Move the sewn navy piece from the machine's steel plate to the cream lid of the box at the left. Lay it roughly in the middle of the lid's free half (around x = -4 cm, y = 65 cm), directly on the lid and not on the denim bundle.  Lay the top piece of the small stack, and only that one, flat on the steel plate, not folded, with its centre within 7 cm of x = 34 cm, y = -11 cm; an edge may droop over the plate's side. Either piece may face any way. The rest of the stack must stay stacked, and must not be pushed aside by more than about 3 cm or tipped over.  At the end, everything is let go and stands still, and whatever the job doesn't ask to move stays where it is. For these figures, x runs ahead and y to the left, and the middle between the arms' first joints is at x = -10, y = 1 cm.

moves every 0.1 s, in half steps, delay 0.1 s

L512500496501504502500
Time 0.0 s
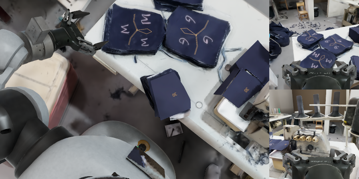C579 R608709229542527587590501456102e499666124 L476709337567558546555502417102e379659224

L523502490502510503500
L551502478505522506489e468486560
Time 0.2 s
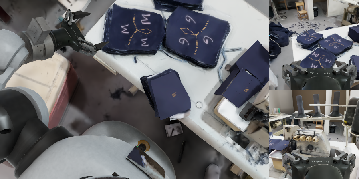C579 R608709229542527587590501456102e499666124 L477709336567559545553503415102e377659227

L573504470506532508489e458484590
L599506455507542512480
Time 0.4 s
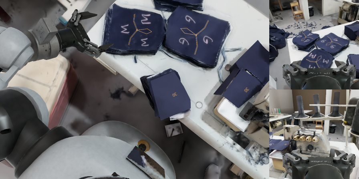C579 R608709229542527587590501456102e499666124 L484710333570560538543507410094e374658236

L615508450509548516486
L626504444509554516478
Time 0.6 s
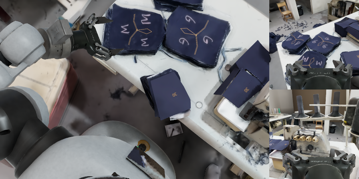C579 R608709229542527587590501456102e499666124 L496711328572563528527512404083e371659251

L624506446509554516485e510488724
L618512448511554514478e538470738
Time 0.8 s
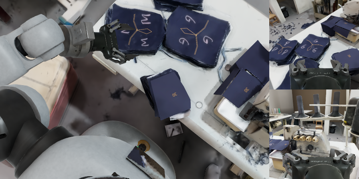C579 R608709229542527587590501456102e499666124 L506711324573566519512515402074e371659267

L612516445511554517485
L612520445505548516481
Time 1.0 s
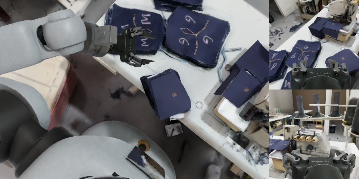C579 R608709229542527587590501456102e499666124 L520712316571570505488519403058e378656295

L618518443501544517488e641444712
L623526437496540518486e677420710
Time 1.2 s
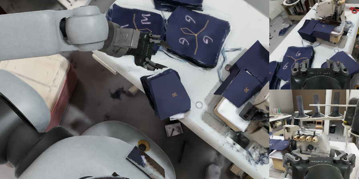C579 R608709229542527587590501456102e499666124 L531713310570571495475518405049e388655310

L632532432494542522491e717406702
L644542428493546528488e754406686
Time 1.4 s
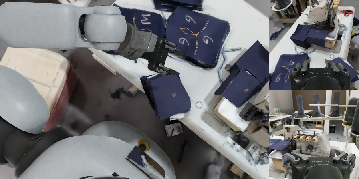C579 R608709229542527587590501456102e499666124 L537713306569572489469515406044e396654320

L654548425496552531491e788410660
L647552436500552533488e787416623
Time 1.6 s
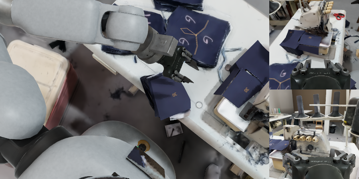C579 R608709229542527587590501456102e499666124 L548715297565573477458509409037e412651331

L634550451502548529492e764426576
L595548483505524516494e671458526
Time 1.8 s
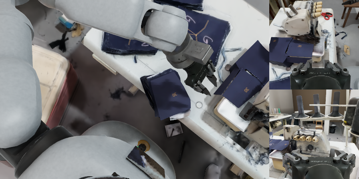C579 R608709229542527587590501456102e499666124 L566719286549579463437502422029e441644342

L555552493502504509500
L527544489
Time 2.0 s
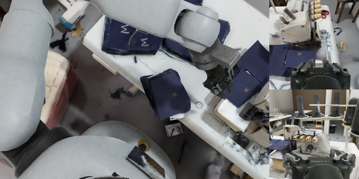C579 R608709229542527587590501456102e499666124 L571724286545581463436500423027e454642343

L520532490
L507522500e517488502
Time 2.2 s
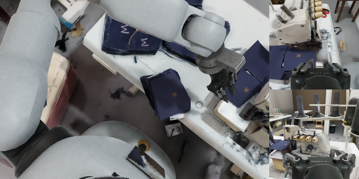C579 R608709229542527587590501456102e499666124 L573726285545581462436500423027e457643343

L503508498e511482504
L501500504
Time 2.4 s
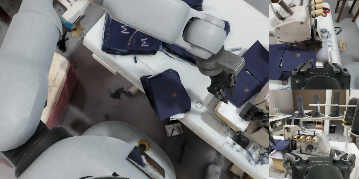C579 R608709229542527587590501456102e499666124 L574728284545581462436499423027e458643343

hold
hold
